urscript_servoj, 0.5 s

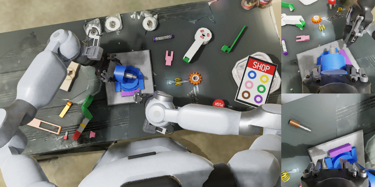R joints -38 56 -49 100 -76 -8 -60, 341 -43 81, 38 16 -91, 28 92 28, 43. L joints 16 -64 39 -58 0 -7 66, 433 29 122, -24 -52 -82, -91 41 1, 64. Camera 118 1 1500, 16 -3 -99, -18 -98 0
servoj([-0.6560, 0.9792, -0.8520, 1.7388, -1.3337, -0.1310, -1.0507]) # right
rq_move(133) # right
servoj([0.2862, -1.1168, 0.6790, -1.0174, 0.0080, -0.1150, 1.1500]) # left
rq_move(73) # left

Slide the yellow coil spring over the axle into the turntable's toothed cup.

servoj([-0.6964, 0.8360, -0.6671, 1.7296, -0.9313, 0.0090, -0.8576]) # right
rq_move(134) # right
servoj([0.2854, -1.1158, 0.6768, -1.0179, 0.0088, -0.1134, 1.1446]) # left
rq_move(192) # left
